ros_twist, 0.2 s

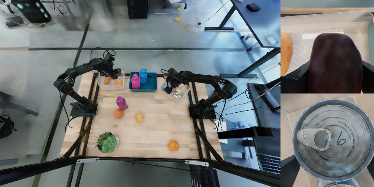R 203 -241 66, 17 16 -97, 70 -71 1, 78. L 284 257 122, 24 -23 -94, -8 -97 22, 45. Camera -256 21 933, 42 1 -91, 2 -100 0

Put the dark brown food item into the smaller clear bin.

right_twist: {linear: {x: -0.002, y: 0.000, z: 0.005}, angular: {x: 0.00, y: 0.00, z: 0.00}}
right_gripper: {position: 0.038}
left_twist: {linear: {x: 0.057, y: 0.061, z: -0.206}, angular: {x: 0.04, y: 0.13, z: 0.34}}
left_gripper: {position: 0.000}
